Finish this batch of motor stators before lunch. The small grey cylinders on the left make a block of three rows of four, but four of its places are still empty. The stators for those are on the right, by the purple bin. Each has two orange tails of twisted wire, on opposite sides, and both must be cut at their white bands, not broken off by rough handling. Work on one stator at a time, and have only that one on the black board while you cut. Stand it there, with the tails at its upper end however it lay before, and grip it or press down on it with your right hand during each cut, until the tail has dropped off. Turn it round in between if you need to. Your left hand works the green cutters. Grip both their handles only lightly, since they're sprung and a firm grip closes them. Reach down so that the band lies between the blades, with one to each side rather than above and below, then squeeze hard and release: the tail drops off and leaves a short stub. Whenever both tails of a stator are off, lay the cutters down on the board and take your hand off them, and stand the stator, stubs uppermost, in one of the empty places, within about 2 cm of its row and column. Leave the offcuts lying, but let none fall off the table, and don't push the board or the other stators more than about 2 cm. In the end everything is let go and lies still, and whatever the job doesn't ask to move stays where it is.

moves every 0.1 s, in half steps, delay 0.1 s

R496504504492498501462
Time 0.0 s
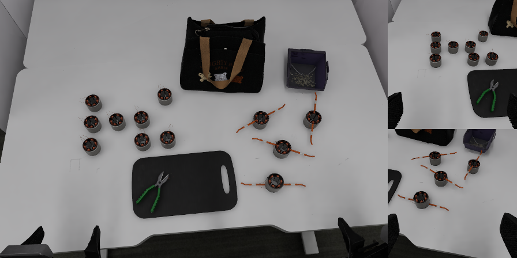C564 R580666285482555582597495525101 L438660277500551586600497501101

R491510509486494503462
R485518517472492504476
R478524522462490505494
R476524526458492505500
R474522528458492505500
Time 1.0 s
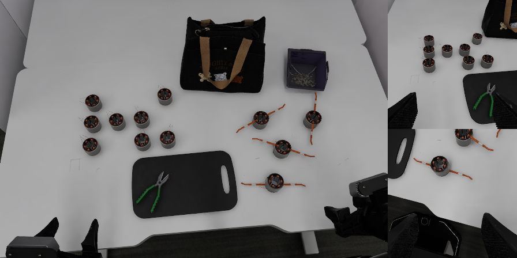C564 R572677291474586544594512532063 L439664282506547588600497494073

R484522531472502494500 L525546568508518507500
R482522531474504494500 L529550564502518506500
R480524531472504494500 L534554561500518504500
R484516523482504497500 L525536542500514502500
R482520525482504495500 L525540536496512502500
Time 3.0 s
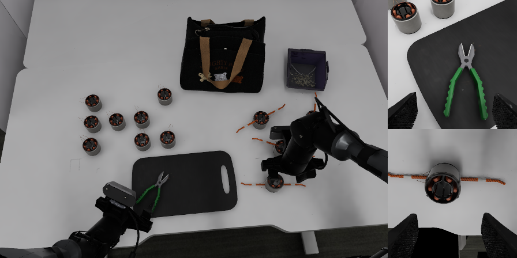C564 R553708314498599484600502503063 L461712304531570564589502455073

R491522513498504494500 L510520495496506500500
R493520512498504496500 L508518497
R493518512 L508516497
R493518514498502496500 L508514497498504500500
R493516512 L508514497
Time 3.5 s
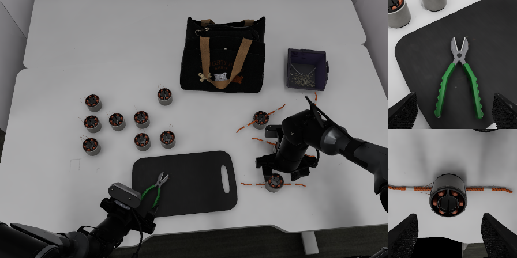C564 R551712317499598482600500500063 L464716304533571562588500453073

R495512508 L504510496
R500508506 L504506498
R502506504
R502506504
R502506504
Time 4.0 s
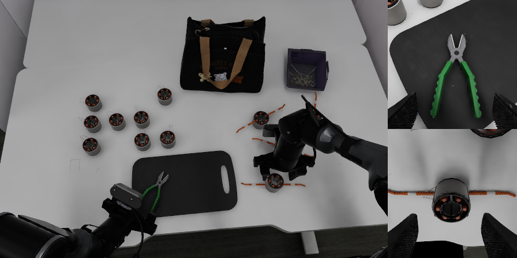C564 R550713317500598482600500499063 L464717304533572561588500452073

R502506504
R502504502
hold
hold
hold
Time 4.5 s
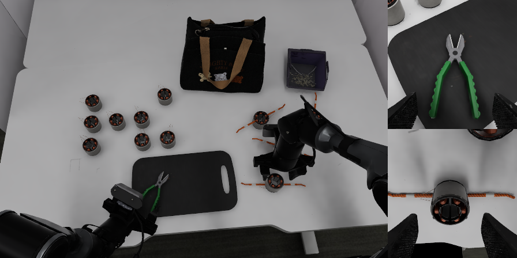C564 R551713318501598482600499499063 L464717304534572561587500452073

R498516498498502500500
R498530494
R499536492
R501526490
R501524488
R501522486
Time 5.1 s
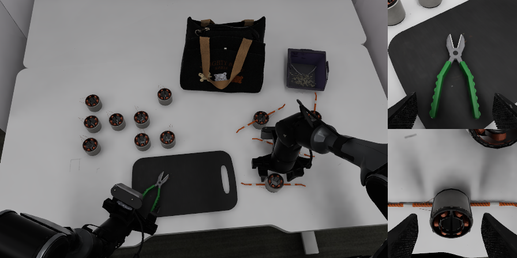C564 R550718318501598483600499499063 L464717304534572561588500452073

R501522486
R501522486
R501520486
R501520486
R501518486
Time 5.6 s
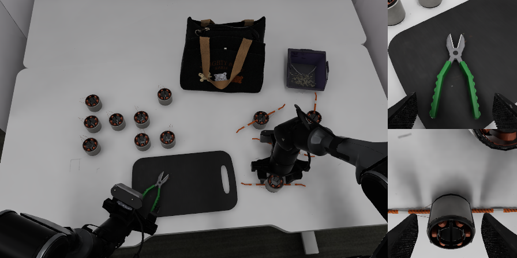C564 R550722318501598483600499499063 L464717304534572561588500452073

R501512488
R501508488
R501504488
R501504488
R501504488
R503504488
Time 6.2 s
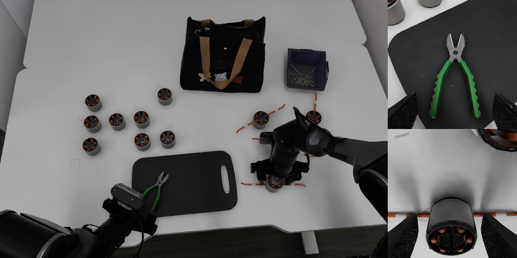C564 R550723317501599483600499499063 L464717304533572561588500452073

R501502490496500500460
R500500494498500500460
R500500496498500500460
R500500498498500500460
R500500498500500500460
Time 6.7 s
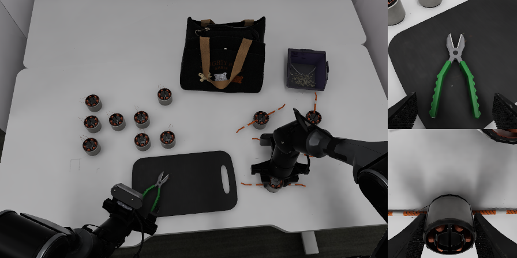C564 R551724316501598482600498499046 L464717304533572561588500452073

R500500498500500500460
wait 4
R500480498
R500460498
R496434500502498500490
R490412505508496505490
R475424514521488512490
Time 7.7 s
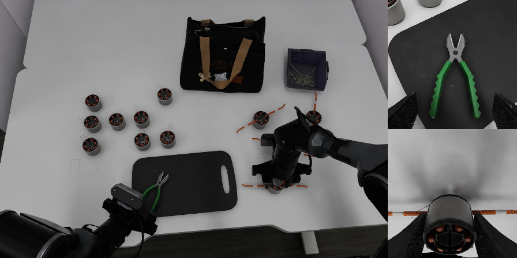C564 R551719314502598480600498500046 L464717304533572561588500452073

R466444520533482516490
R458466521539476521490
R456476523542474523490
R452478525544472523490
R448476526546470523490
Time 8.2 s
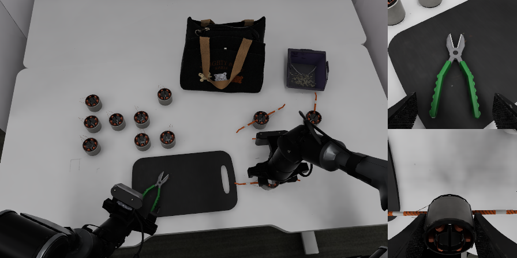C564 R544712315492600497599508512046 L464717304533572561588500452073

R446476528546470523490
R444476530546468525490
R441474532546468525490
R438472531548468526490
R434472531548470526490
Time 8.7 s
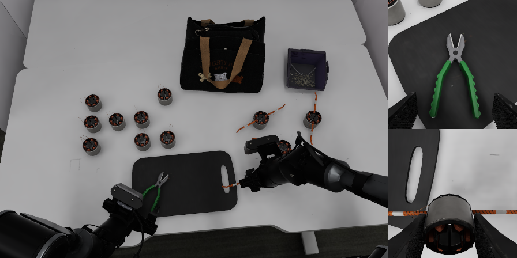C564 R534712316476595519592516534046 L464717304533572561588500452073

R430470531548470526490
R428470531550468526490
R424472530550468526490
R422478528548468524490
R420480528548470524490
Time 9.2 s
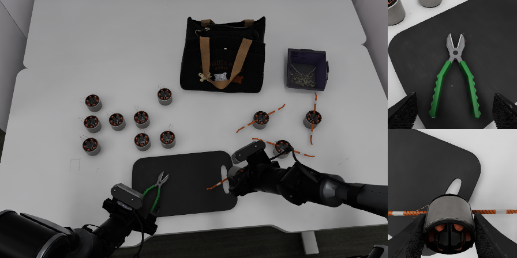C564 R521711319456581538579516559046 L464717304533572561588500452073

R418480528548472524490
R418480528550472526490
R416480526550474526490
R420480524546476525490
R436476519539480521490
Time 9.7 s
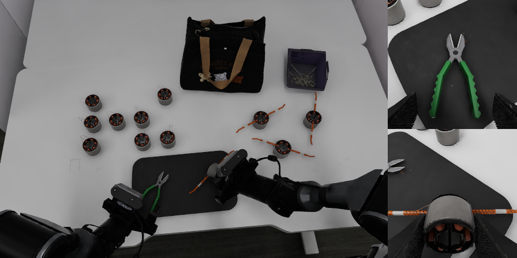C564 R508713322441565547567508574046 L464717304533572561588500452073

R445474518533484520490
R447470518531486520490
R455468517525490518490
R463466515519492513490
R471464514515494511490
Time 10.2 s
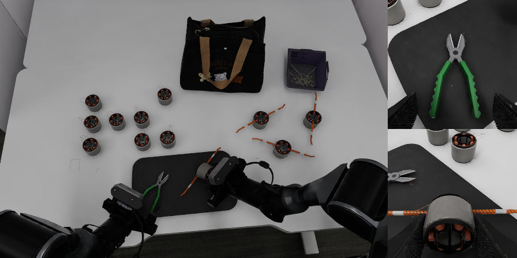C564 R502715322433554550561501580046 L464717304533572561588500452073

R475466514513496511490
R477466514511496511490
R477474514511496511490
R481488511509498509490
R489500507506498504490
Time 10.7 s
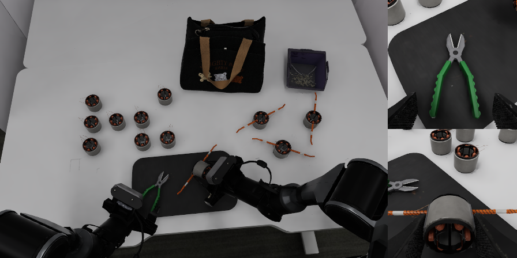C564 R500713324431551551559500580046 L464717304533572561588500452073

R494508504
R496508504
R494508506
R494506506504500504490
R494500506504500504490
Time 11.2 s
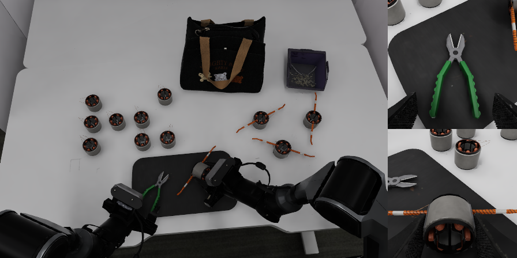C564 R499716324431551551559500581046 L464717304533572561588500452073

R494494506
R494490506
R496490506
R496492504
R498494502
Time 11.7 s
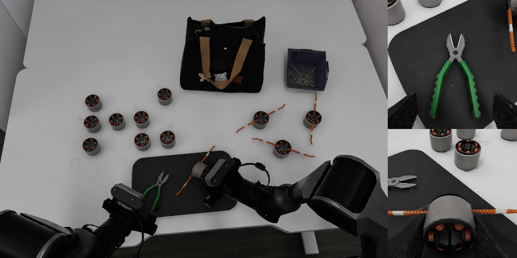C564 R499716324430549552559500580046 L464717304533572561588500452073

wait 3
R500500500
hold
R502504500
R502508500
R502510498
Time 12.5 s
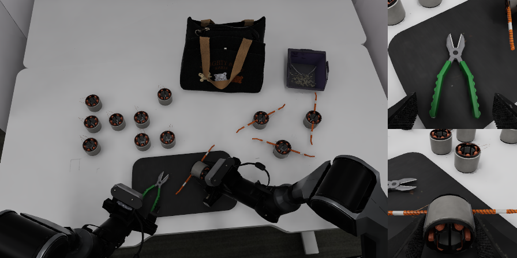C564 R499716324429548552559500581046 L464717304533572561588500452072

R504514498
R504514498
R506514496
R506514496
R506516496
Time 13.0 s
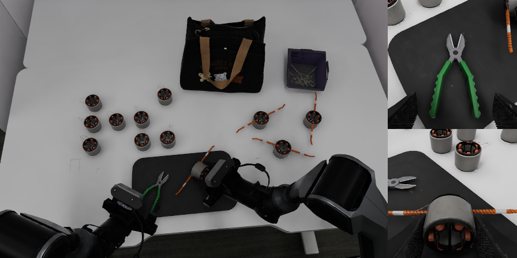C564 R498717324429548552559500581046 L464717304533572561588500452072

R506516496
R508518495
R508518495
R508518495
R508518495
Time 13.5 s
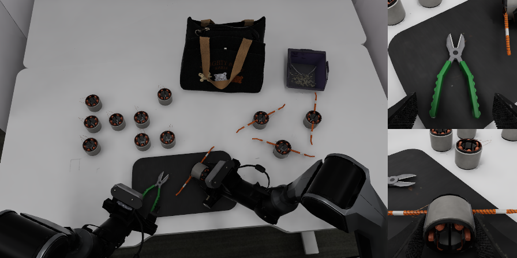C564 R498718324429547552559499581046 L464717304533572561588500452072

R508518495
R511520493
R511520493
R511520493496500496490
R511520493496500496490
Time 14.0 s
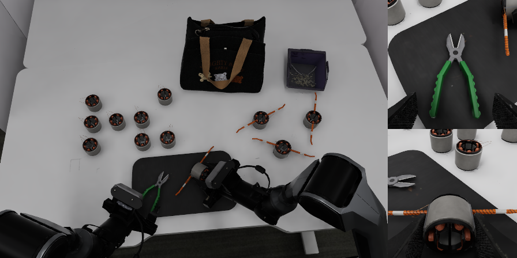C564 R498719324428545553559499581046 L464717304533572561588500452072

R511520493496500494490
R511518493494500494490
R511518493494500494490
R511518493496500494490
R509516493496498494490
R500500500500500500490
R500500500
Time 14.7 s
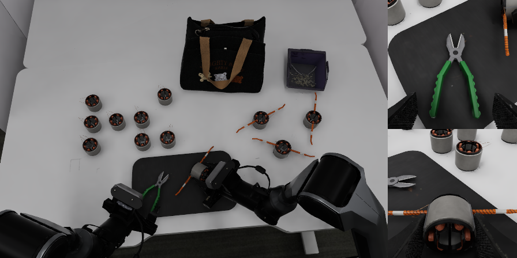C564 R498719324428545553559499581046 L464717304533572561588500452072

hold
hold
R502502500500500500514
R502502500500500500514
R502502500500500498511
R496494504
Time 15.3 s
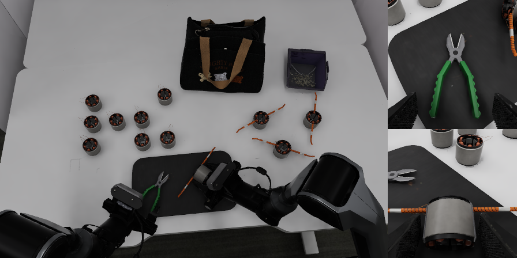C564 R499720323429547552559499581057 L464717304533572561588500452072

R494488506
R494488506
R494488506
R494488506
R496490506
R498478506498502500500
R498466504494500496500
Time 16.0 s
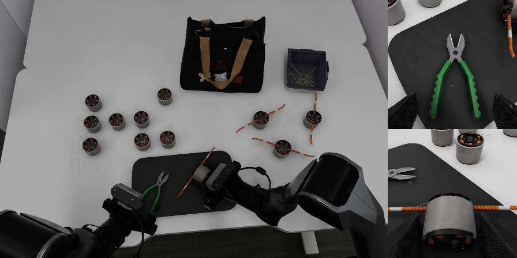C564 R499720323429547552559499581058 L464717304533572561588500452072

R500466500485500485505
R502474496478500474505
R506486494470498466500
R509494493469498462500
R511498491467500459500
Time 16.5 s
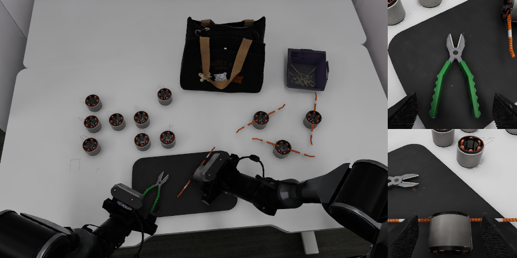C564 R498714324436562545558500582062 L464717304533572561588500452072

R513500491467500457500
R513502491467500455500
R515502489467500455500
R515504491467502455500
R517508489469500456500
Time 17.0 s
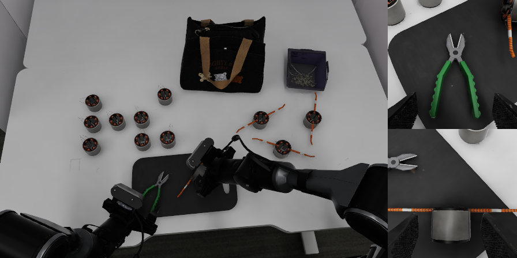C564 R499712323457585529557501582062 L464717304533572561588500452072

R517516487467500453500
R519522485467500451500
R517524485467500451500
R517522483467500451500
R517520485473500458500
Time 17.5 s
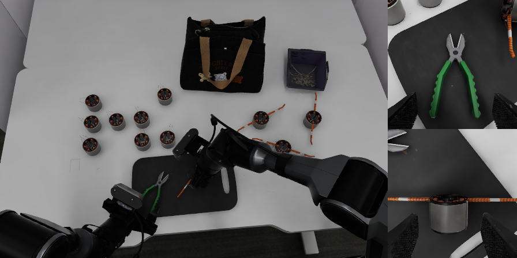C564 R501713323484598510558501582062 L464717304533572561588500452072

R517518485479500464500
R513516487488500475500
R511512489493500485500
R509510491497500492500
R506510494496500494500
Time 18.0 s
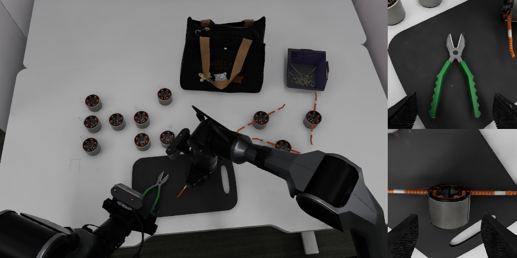C564 R502714322500600500557500582062 L464717304533572561588500452072

R504510494
R504510494
R504508494
R502504496
hold
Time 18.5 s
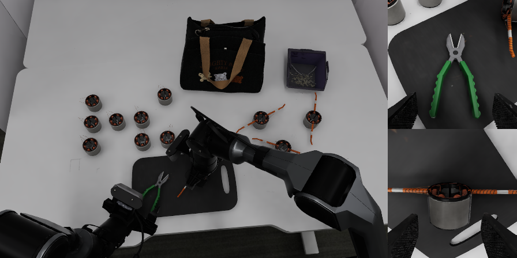C564 R502715321502600499557500582062 L464717304533572561588500452072

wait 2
R500512500
R498520500
R498526502
R500526502
R498524502
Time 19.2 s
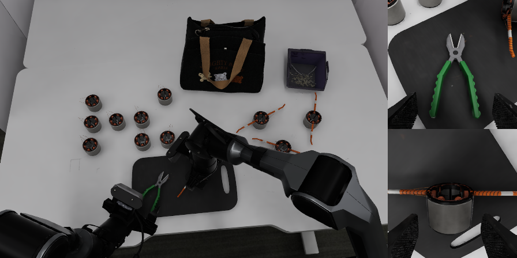C564 R503718321503600498557500582062 L464717304533572561588500452072

R500522502502500502500
R500522500
R500522500
R500516500
R500512500
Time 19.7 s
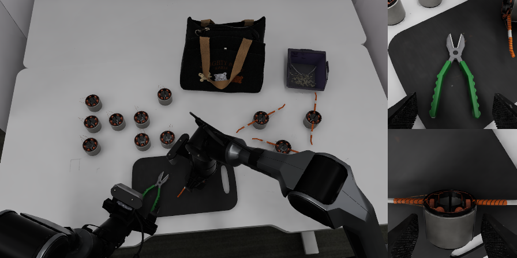C564 R502721321503600499557499582062 L464717304533572561588500452072

R500508500
R502506500
R502504500
R502504500
R502504500502500500460
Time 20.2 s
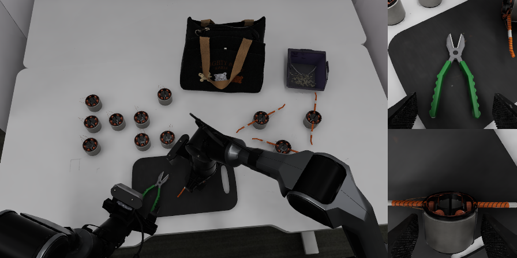C564 R502722321503600499557499582062 L464717304533572561588500452072

R500502500502500500460
R500500500500500500460
R500500500500500500460
R500500500500500500460
R500500500500500500460
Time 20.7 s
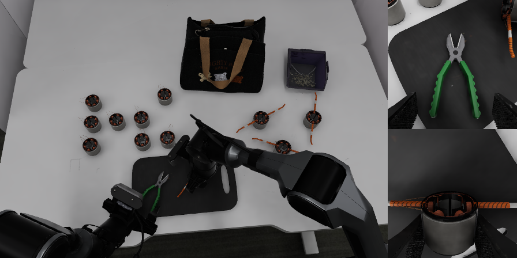C564 R502723321503600499557499582046 L464717304533572561588500452072

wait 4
R500482500502500502490
R500466500
R498460502509500515490
R494454504516500527490
R487460509525500540490
R481470515529500546490
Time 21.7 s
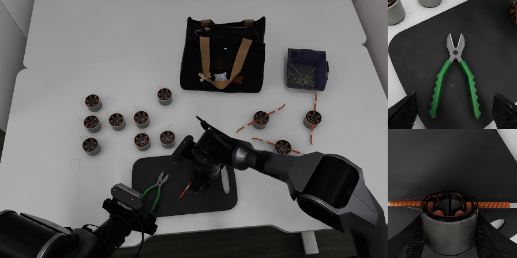C564 R504720320497600503557499582046 L464717304533572561588500452072

R479476514530500550490
R479476516532500551490
R479474518534502551490
R476472520534502551490
R476472520534504553490
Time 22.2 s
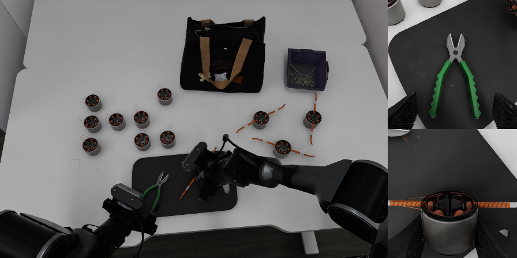C564 R502720320468592521556500583046 L464717304533572561588500452072

R476470522534502553490
R476470522536502551490
R476468524538504551490
R478470524538506551490
R482478523538504549490
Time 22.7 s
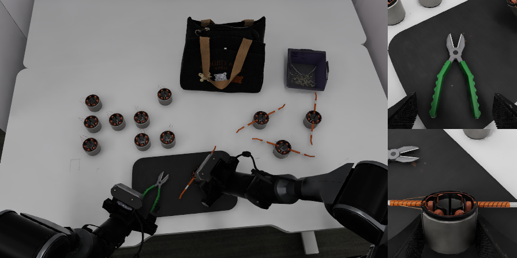C564 R500719321440569541557501582046 L464717304533572561588500452072

R485482519533504541490
R487480519528504534490
R489478517520504524490
R491478515513502515490
R493480514509502509490
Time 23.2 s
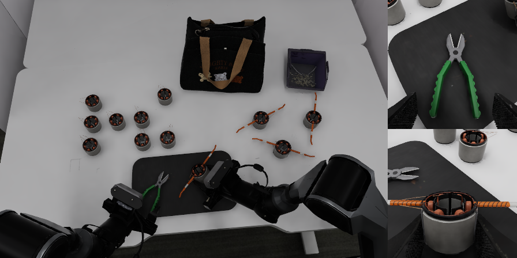C564 R499719323430551550558500582046 L464717304533572561588500452072

R493482512506502506490
R495490512506502504490
R495496512506502504490
R495502510506502504490
R495504510504502504490
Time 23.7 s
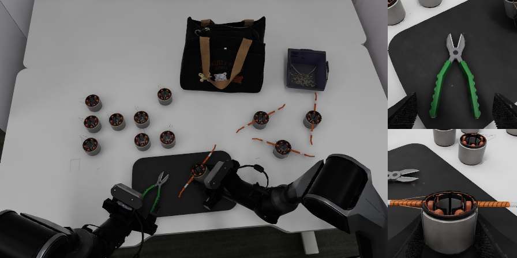C564 R498720323429550550558500582046 L464717304533572561588500452072

R495502510504502504490
R493496512506502504490
R493490512506502504490
R493488512504502504490
R493488512
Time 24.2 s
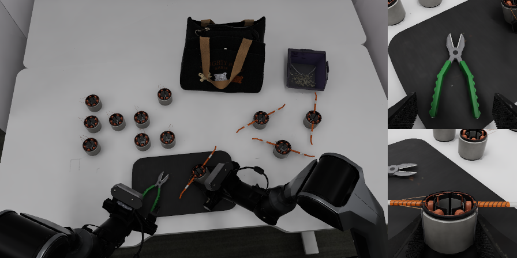C564 R499722323430550551558499581046 L464717304533572561588500452072

R493490510
R493490510
R493490510
R495492508
R498494504
R500496502
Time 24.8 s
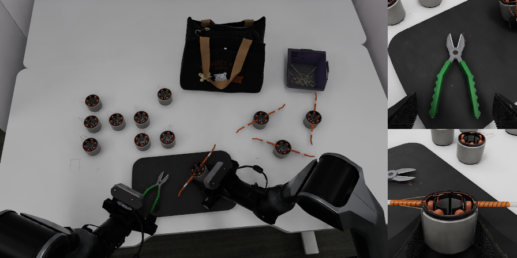C564 R498721324429548552559499581046 L464717304533572561588500452072

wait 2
R500500500
hold
R500504500
R502508498
R502510498
R502512498
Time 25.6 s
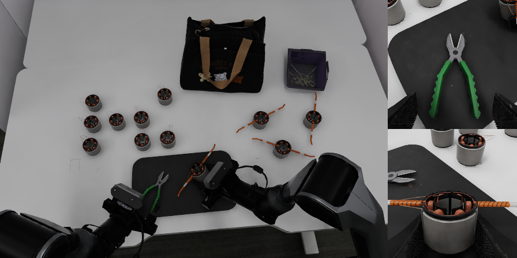C564 R498721324429548552559499581046 L464717304533572561588500452072

R502512498
R504512496
R504512496
R504514496
R504516496
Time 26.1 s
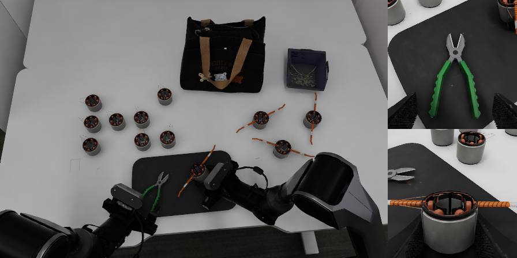C564 R498722324429547552559499581046 L464717304533572561588500452072

R506518494
R506518494
R500500500500500500490
hold
hold
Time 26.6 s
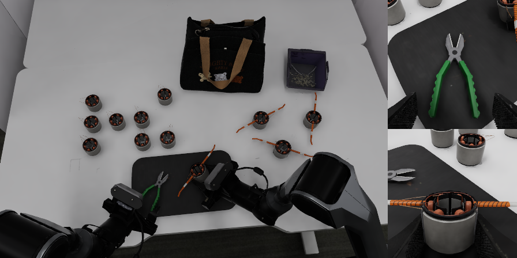C564 R498722324428545553559499581046 L464717304533572561588500452072

hold
R500502500500500500514
R500502500500500500514
R500502500500500500511
R502504498
R502504498
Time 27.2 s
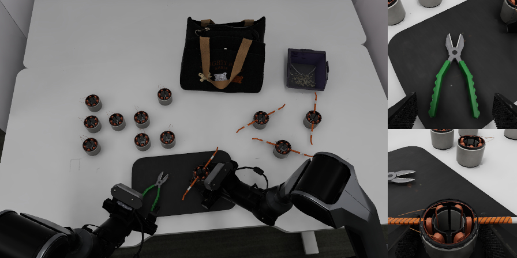C564 R497721324428545553559499581058 L464717304533572561588500452072

R502504498
R502504498
R508502495
R513500489
R526484480
R536464475
R530444480503496492505
R519438487505492486505
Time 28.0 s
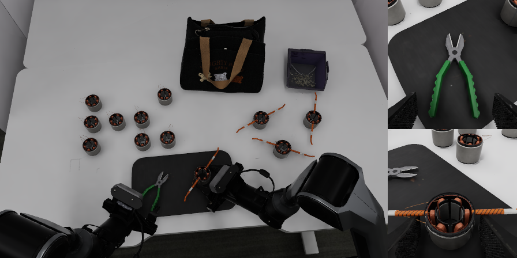C564 R501719322428546553559499581059 L464717304533572561588500452072

R506454494510486473500
R506484494511482461500
R506502494511476455500
R502502496511474455500
R502502498511474455500
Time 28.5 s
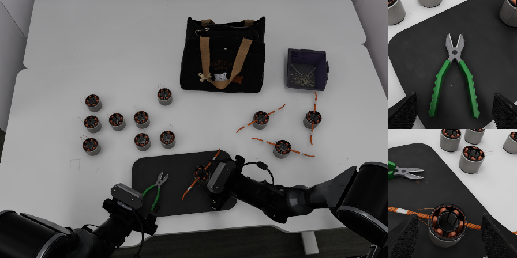C564 R502711321432555549547482586062 L464717304533572561588500452072

R502500498511472455500
R502502498509470455500
R504502498507470456500
R504502498507468456500
R506502496507466456500
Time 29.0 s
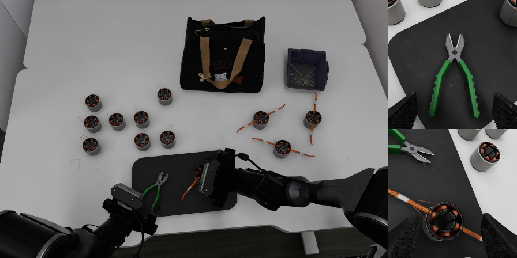C564 R501711321442571540519464591062 L464717304533572561588500452072

R506502496505466458500
R506502496503466458500
R506504498503464458500
R506506496501462458500
R508512495497464458500
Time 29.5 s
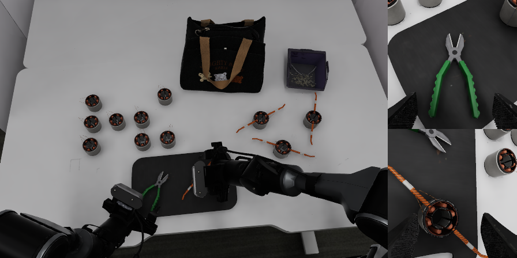C564 R500709322452582532488458590062 L464717304533572561588500452072

R511518493495466458500
R513520491493464457500
R513520491491462457500
R513518493491460457500
R513518493491462459500
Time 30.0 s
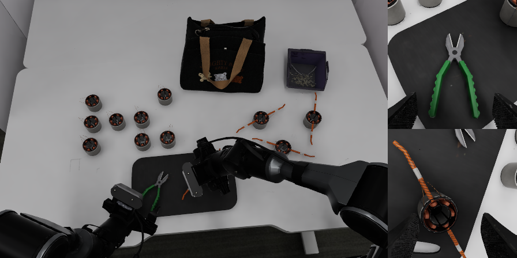C564 R499710322467592521457466584062 L464717304533572561588500452072

R515518491489462461500
R515518491487460461500
R515518491485458461500
R515518491485458461500
R517516489486466467500
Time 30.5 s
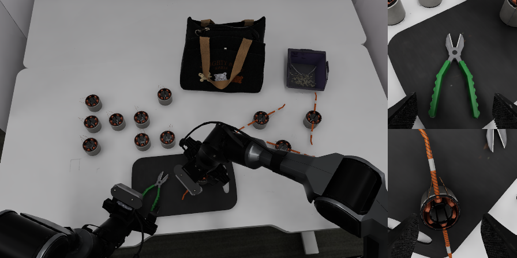C564 R499712323484598509431483570062 L464717304533572561588500452072

R517514487488472471500
R515512487492482479500
R513510489493490485500
R513508489495494490500
R513506491497496492500
